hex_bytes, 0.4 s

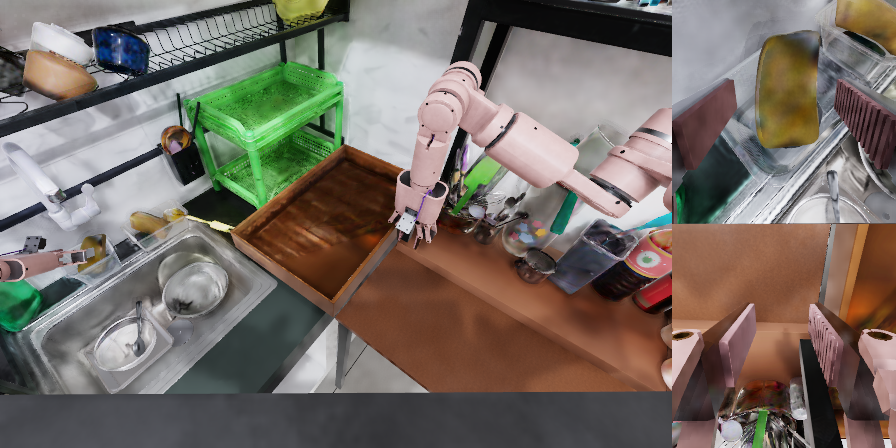R 178 516 418, 10 99 14, -81 0 59, 35. L -636 603 428, -11 69 72, 99 5 10, 63. Base. Camera 711, 2 75 66, 100 -2 0

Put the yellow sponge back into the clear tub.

8008008008008008008F77BC7E45B07A686776E356800800804
